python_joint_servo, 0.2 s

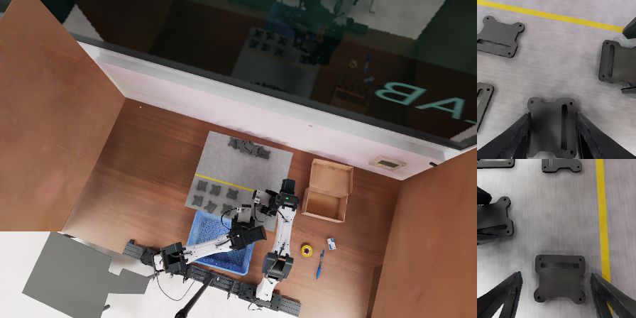R joints 4 124 111 -78 -32 -86, 406 -123 150, -6 54 -84, 100 3 -4, 63. L joints -57 115 94 -52 -37 -65, 331 -63 142, 62 14 -77, 25 -97 2, 39. Camera 228 -86 1475, 25 10 -96, 31 -95 -1
right.servo_j([0.071, 2.156, 1.936, -1.363, -0.561, -1.506])
right.gripper.move(0.063)
left.servo_j([-0.998, 2.015, 1.636, -0.904, -0.639, -1.143])
left.gripper.move(0.039)

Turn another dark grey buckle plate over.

right.servo_j([0.071, 2.176, 2.103, -1.484, -0.568, -1.493])
right.gripper.move(0.064)
left.servo_j([-0.993, 2.002, 1.722, -1.016, -0.612, -1.138])
left.gripper.move(0.000)
